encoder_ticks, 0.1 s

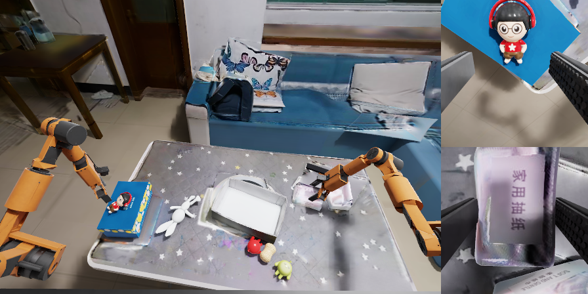R joints 146 -66 -107 -26 50 80 -88, 591 -400 46, 13 35 -93, 94 -34 0, 68. L joints -116 -75 108 -100 -25 118 32, 487 440 204, 2 -2 -100, -82 -58 0, 71. Torso joints 30. Base. Camera 58 1 879, 71 1 -71, 1 -100 -1
3704,1296,835,1747,2614,2963,1043,68,726,1196,3271,910,1761,3394,2410,71,30,0,0,2048

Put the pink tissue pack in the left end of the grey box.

3699,1300,835,1706,2609,2994,1069,63,726,1196,3271,910,1761,3394,2410,73,30,0,0,2048
